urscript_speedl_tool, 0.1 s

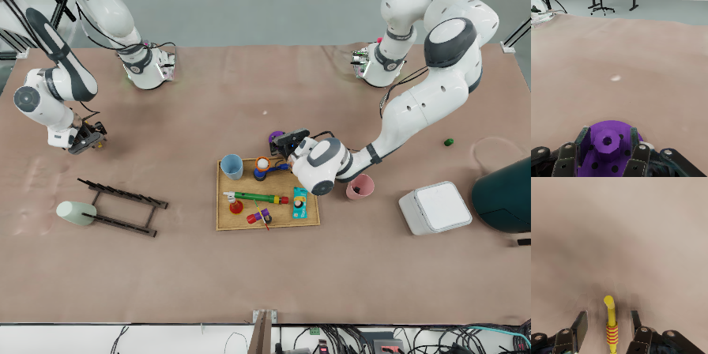R -713 910 491, -11 98 14, -78 1 -63, 46. L 40 903 501, -35 52 78, 92 2 39, 42. Camera 933, -2 94 34, 100 2 0

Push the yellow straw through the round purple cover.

speedl(in_tool([-0.002, -0.002, 0.002, 0.00, 0.00, 0.00]), a=5) # right
rq_move(118) # right
speedl(in_tool([0.000, 0.000, 0.000, 0.00, 0.00, 0.00]), a=5) # left
rq_move(129) # left
